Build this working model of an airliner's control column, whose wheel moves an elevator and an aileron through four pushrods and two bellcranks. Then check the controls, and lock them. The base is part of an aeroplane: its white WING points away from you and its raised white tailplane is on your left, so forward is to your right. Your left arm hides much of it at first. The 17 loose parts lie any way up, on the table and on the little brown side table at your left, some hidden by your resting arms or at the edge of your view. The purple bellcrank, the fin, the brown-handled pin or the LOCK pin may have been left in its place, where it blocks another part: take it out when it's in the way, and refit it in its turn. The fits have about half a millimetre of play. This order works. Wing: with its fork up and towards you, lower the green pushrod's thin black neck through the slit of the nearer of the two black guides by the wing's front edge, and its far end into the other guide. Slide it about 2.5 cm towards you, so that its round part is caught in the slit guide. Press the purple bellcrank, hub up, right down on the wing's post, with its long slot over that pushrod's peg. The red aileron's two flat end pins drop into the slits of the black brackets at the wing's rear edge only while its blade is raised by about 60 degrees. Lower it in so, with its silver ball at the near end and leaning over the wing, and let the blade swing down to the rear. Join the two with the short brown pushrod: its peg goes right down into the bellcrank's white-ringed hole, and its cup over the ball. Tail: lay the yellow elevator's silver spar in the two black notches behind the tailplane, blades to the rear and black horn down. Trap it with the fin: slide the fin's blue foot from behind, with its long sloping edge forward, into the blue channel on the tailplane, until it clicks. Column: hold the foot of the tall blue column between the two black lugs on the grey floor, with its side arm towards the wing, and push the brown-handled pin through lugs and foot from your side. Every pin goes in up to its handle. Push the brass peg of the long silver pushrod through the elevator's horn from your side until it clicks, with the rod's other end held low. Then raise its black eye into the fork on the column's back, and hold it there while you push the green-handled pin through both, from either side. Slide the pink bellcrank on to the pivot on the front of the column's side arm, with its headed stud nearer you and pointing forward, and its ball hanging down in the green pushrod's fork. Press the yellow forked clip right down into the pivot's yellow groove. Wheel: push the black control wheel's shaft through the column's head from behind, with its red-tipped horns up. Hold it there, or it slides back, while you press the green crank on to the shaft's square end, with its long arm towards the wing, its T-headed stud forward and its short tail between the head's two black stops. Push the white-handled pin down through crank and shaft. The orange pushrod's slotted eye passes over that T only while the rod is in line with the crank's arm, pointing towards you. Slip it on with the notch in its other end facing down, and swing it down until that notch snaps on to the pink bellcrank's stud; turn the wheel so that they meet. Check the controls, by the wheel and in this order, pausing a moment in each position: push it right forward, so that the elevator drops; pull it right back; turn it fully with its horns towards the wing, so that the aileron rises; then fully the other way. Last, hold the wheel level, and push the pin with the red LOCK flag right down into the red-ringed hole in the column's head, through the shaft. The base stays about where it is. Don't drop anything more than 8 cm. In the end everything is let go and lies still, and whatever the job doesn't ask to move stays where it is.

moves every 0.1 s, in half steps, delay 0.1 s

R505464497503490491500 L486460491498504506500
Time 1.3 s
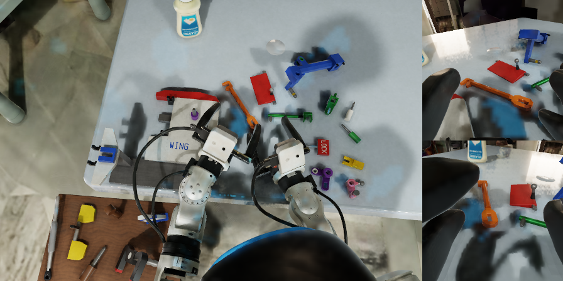C568 R528654317471512595595491530078e557642232 L516647325549501587587503451078e484638237

R511428493508480484500 L474418483494508513500
R514424490509476480500 L459412471492510516500
R520442490508478482500 L453430463491510514500
R522458491507480485500 L446448459492510512500
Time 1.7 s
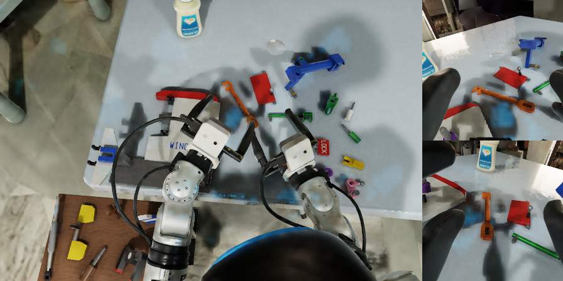C568 R529645315461512591589480541078e562640232 L511636322552508585584510447078e479639235

R527464490507480485500 L443458457492510512500
R527470488507482485500 L439468456492508512500
R529472489508482484500 L434470457492508512500
R521480494508490490500 L457480471494506506500
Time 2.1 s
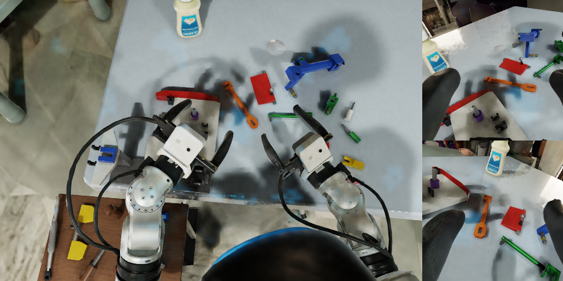C568 R533640313450514586580470552078e570638232 L501630314556516581580515441078e470638233

R523480495508488490500 L453486469494506506500
R526482492508486488500 L444486464493506508500
R533482490508482484500 L428484457493506515500
R525486496505490491500 L451488471496504507500
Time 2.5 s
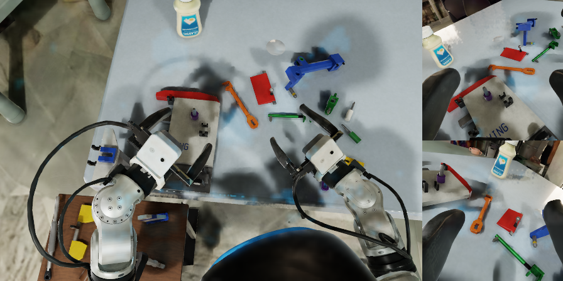C568 R535638311443514581572462558078e574635232 L492627308559523577576517437078e462636231

R527488494506490489500 L449490470496504507500
R532488492508488488500 L440494465493506508500
R537488489510484484500 L424492457493506515500
R528488497508490490500 L448492472496504507500
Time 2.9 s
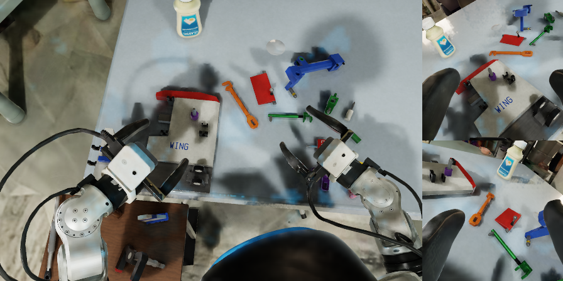C568 R539637309437516576564456563078e579632232 L483627301561531573571520432078e456632227

R528490497506490489500 L446496471496504507500
R532492494507488485500 L438500466494506511500
R539492490508484484500 L419502458493506515500
R531492496508490490500 L444496473497502509500
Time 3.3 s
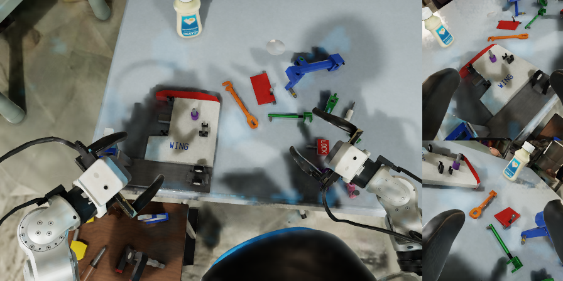C568 R542636307431519570554449567078e582630232 L474627295562538568566522428078e450629222

R533492496508488488500 L444502471496504511500
R536492493510486484500 L436512464494508517500
R539492492510486484500 L430516464492508518500
R544494489510482482500 L454506480496504511500
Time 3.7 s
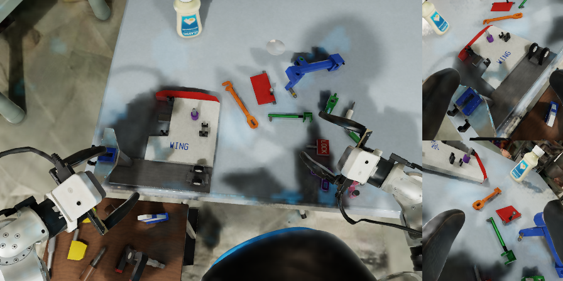C568 R546636304426522563542443570078e584627233 L466630289563546563559525423078e447625218

R549496487511478479500 L475498494e483476482
R553498486515474475500 L484496497e485476482
R551496488514476477500 L490494499
R540494494511484485500 L491494501503496497500
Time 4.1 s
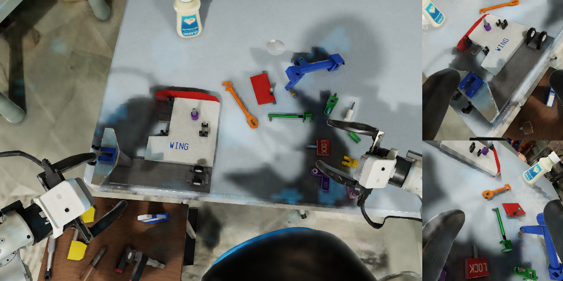C568 R552638300419529551523435573078e587624235 L462631287562550560556526421078e444622215

R535496495511488487500 L487494500
R531496496511488487500 L489494501
R532496498511488485500 L494496500e491486490
R527494501508492488500 L496498501e491484490
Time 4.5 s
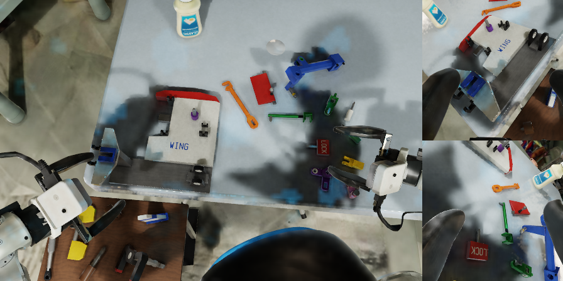C568 R556640298417535543508430571078e588623239 L461630287561549562557526422078e444621215

R525496502508492490500
R523498501508490488500
R523500501510488489500
R522502499508490488500
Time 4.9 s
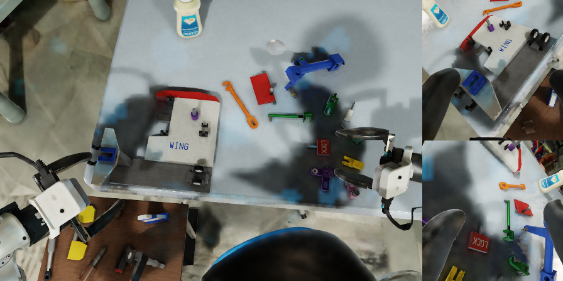C568 R558641297416539537497428569078e588622242 L461630287561549562558526423078e443620214

R518496502506494494500
R513492504e509484505
R512488508e508486503
R510488508504504499500
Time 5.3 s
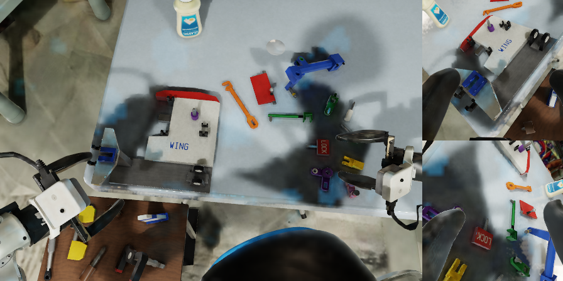C568 R559643296415542533490427567078e589621244 L461630287561549562558526423078e443620214

R511488510504506501500
R509488510504506501500
R508490507
R507492504
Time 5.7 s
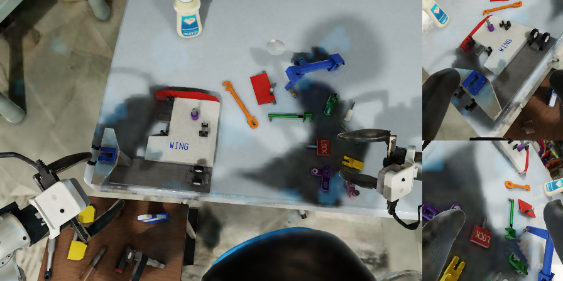C568 R560642296416542534491426567078e589620244 L461630287561549562558526423078e443620214

R503496503
hold
hold
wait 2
R499490504498502493460
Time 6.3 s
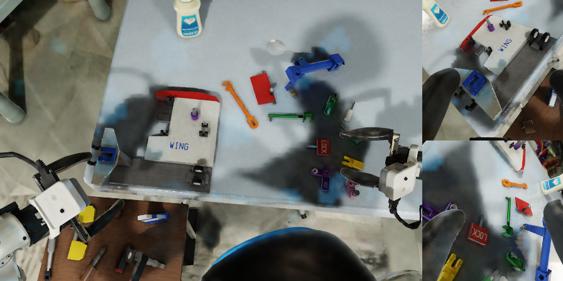C568 R560641297416541536492426566078e590620244 L461630287561549562558526423078e443619214

R496482505498504489460
R483478518494508479460
R475476532492512474480
R466482545492516468492
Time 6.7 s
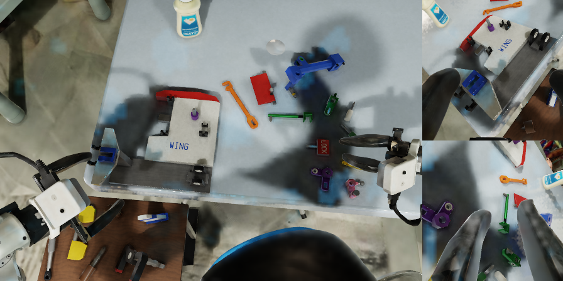C568 R559638299421548538489428569029e591617243 L461630287561549562558526423078e443619214

R462490555491518465500
R458500562489520463500
R457508564486520459500
R461516559486522461500
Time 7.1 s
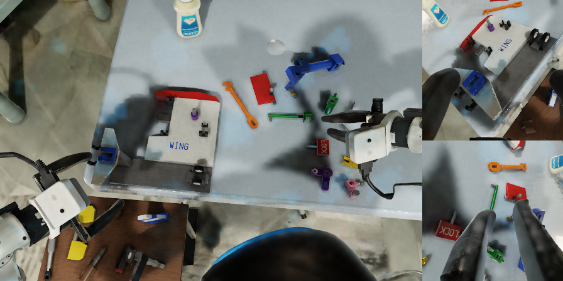C568 R551635310436565542481434573024e592610250 L461630287561549562558526423078e443619214

R467524554485522463500
R473532548486520466500
R477536543486518468500
R478544547485520463500
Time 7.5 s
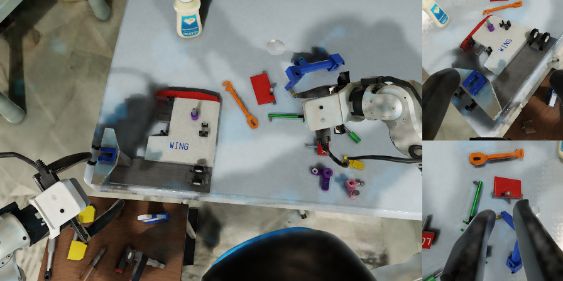C568 R541635321454577543477442578024e586606265 L461630287561549562558526423078e443619214

R474546557484522459500
R474550563484524453500
R478556564486526449500
R492550550489522456500
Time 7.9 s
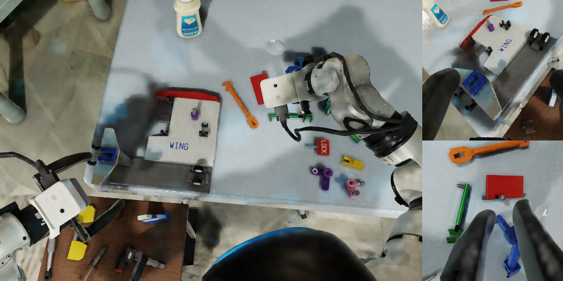C568 R533642331475589539475455586024e572607279 L461630287561549562558526423078e443619214

R505542535493518464500
R510528520498512474500
R501516515500506481500
R499502510502502488500
